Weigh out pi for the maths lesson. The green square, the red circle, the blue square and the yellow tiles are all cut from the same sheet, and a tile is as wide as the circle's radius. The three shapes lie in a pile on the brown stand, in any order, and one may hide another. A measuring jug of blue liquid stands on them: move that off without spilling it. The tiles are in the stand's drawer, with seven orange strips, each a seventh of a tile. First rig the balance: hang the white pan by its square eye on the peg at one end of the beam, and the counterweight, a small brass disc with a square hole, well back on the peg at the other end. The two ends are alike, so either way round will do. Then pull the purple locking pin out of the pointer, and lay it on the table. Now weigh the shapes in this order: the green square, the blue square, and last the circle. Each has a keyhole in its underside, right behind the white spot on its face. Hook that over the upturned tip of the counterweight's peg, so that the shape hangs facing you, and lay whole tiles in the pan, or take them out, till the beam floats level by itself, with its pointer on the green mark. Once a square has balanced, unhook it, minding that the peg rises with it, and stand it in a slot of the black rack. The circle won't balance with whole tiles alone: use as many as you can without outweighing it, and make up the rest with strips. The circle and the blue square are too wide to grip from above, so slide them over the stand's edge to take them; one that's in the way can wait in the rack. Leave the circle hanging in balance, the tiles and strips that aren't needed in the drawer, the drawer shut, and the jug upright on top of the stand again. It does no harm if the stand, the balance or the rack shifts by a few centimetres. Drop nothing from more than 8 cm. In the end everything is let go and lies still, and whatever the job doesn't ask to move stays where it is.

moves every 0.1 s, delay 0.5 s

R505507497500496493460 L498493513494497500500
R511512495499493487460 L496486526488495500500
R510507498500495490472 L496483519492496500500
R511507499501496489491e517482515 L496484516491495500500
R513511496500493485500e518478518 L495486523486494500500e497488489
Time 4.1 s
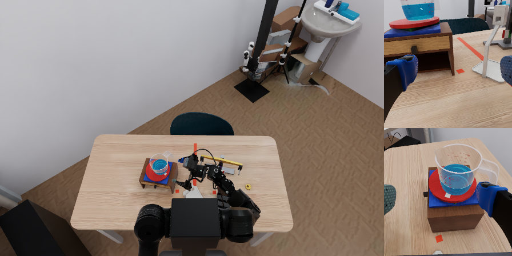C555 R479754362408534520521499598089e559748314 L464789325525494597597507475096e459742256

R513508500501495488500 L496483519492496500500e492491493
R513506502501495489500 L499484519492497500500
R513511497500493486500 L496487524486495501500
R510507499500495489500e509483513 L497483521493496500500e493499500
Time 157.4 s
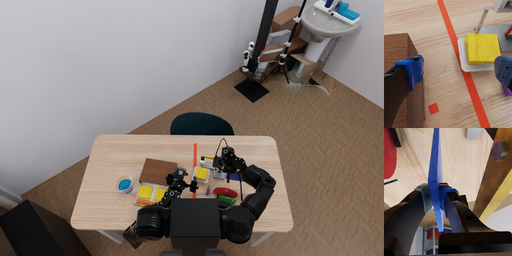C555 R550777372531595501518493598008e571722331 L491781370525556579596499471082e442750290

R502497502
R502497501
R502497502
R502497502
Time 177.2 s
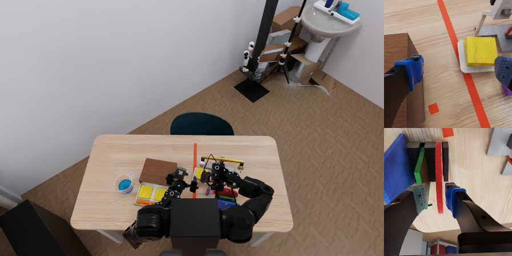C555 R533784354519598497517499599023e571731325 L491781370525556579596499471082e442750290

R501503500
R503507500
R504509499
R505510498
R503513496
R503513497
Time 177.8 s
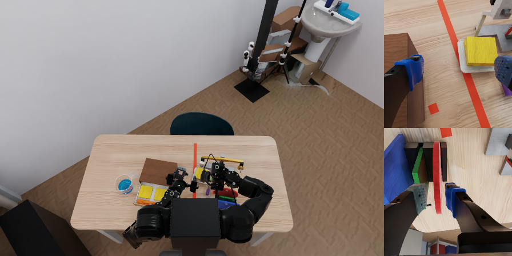C555 R533784354518598497517499599023e570731325 L491781370525556579596499471082e442750290

R502512496
R501508497
R500507497
R500508498
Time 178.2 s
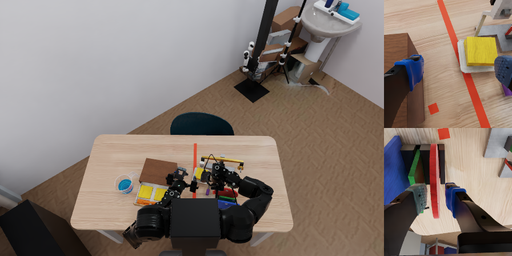C555 R534788355518598499517498599023e570732325 L491781370525556579596499471082e442750290

R500509497
R501510497e497509494
R500508498e497508494
R499505497
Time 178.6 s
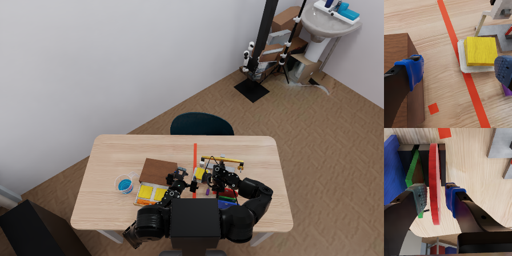C555 R534790354518598498517498598023e570733324 L491781370525556579596499471082e442750290

R499502497
R500501499500501501476
R500501499500501501476
R500501499499500500489
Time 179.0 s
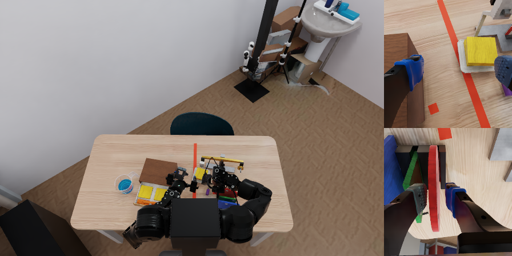C555 R535794354519598498517499599023e570734323 L491781370525556579596499471082e442750290

R500500499500500500492
R501500499500500500493
R501501499500500500493
hold
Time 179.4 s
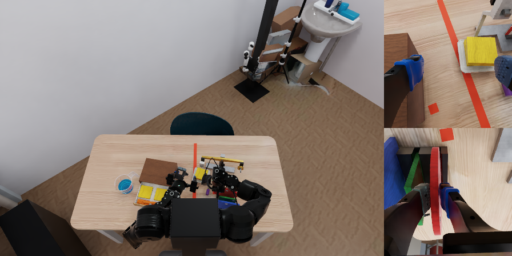C555 R534794354518598497517500599008e569735323 L491781370525556579596499471082e442750290

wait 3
R499495500
R499491500
R500487501
R501486502
R501485504
R501485504
R501478504
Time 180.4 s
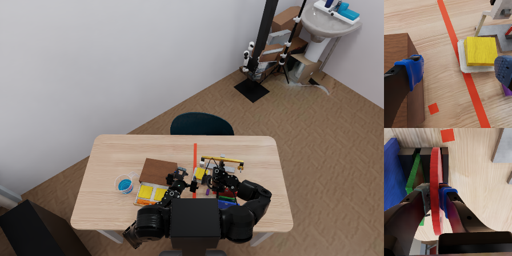C555 R534793353518598497516500599008e570735322 L491781370525556579596499471082e442750290

R502472504
R514476513505501499492
R527483520509502497493e516480498
R528489517508502497493e515482497
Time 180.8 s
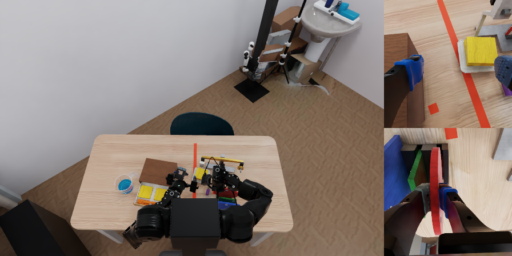C555 R534788352518598496516502599008e571733323 L491781370525556579596499471082e442750290

R526490515507501496493
R522490514506501497492
R519491513505501498493
R517493511505501498493
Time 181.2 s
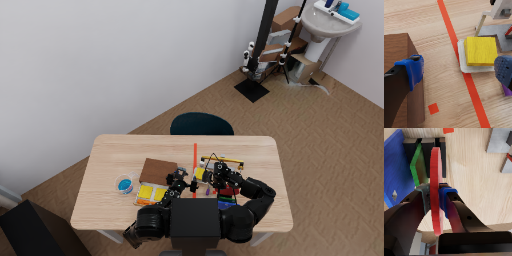C555 R539781356518598501518496598008e574729323 L491781370525556579596499471082e442750290

R514494510504501498493
R510495510
R505495511
R503495512
